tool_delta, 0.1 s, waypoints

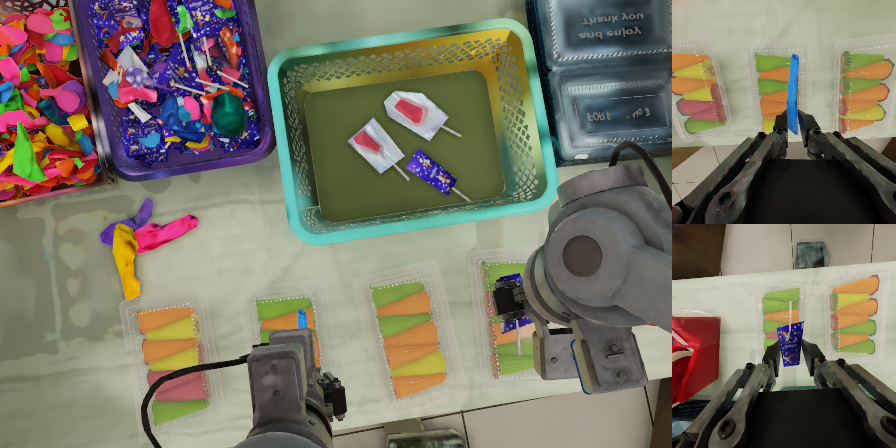R 206 702 -41, 4 99 -16, -99 1 -16, 31. L -36 713 -118, 1 99 14, 99 -3 12, 15. Camera 783, 0 100 8, 100 0 0

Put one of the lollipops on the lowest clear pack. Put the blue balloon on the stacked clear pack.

R502502513499502496469 L497505508499500501485
